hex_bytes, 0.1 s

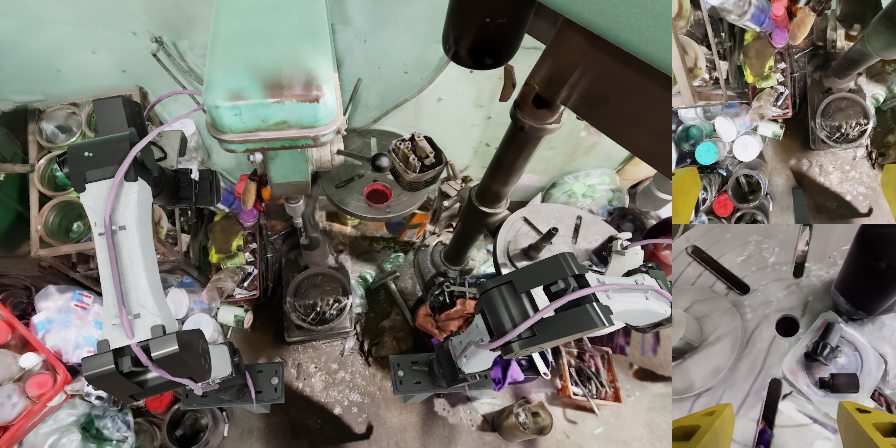R 524 722 309, 17 74 66, 96 3 -28, 53. L -278 555 403, -2 89 46, 100 -2 7, 94. Camera 1245, 0 85 52, 100 0 0

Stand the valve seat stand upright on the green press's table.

8097647DF8319217E4676800800800800800800000
